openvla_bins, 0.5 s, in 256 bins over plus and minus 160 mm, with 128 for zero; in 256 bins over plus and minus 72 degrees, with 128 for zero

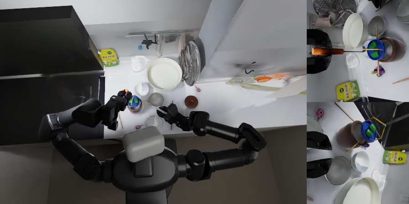R 39 52 1098, -57 -31 76, 72 -63 28, 19. L -152 -56 921, 20 -45 87, -96 -25 9, 16. Camera 1219, -1 -29 -96

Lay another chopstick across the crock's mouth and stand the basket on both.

193 201 170 118 143 191 56 128 128 128 128 128 128 0
